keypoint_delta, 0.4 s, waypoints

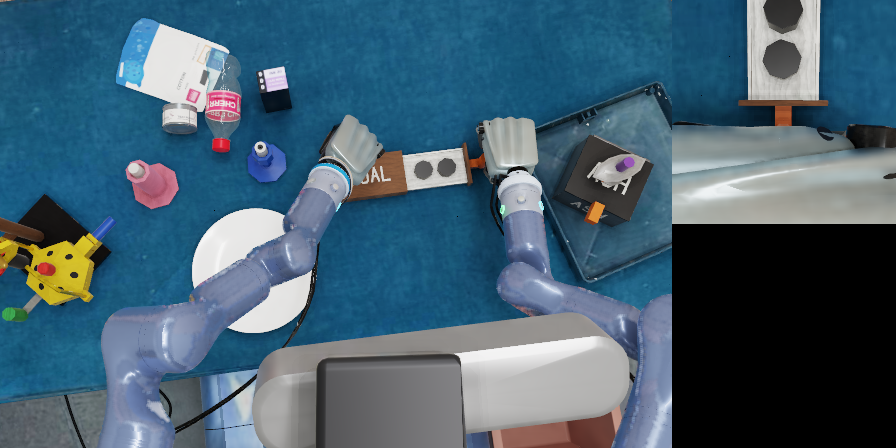R 253 1084 291, -25 97 -3, -13 0 99, 33, tips -33 83 131, -32 136 132, -28 83 92, -42 84 79, -72 97 92. L 12 1067 261, -16 97 -20, 58 26 77, 10, tips 15 86 121, 12 121 122, 15 85 84, 29 85 71, 58 99 87. Camera 1121, 0 99 16, 100 0 0

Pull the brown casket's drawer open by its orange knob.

R506477500501500493499500507t500500500i500500500 L503474500499498498505501504t500500500i500500500
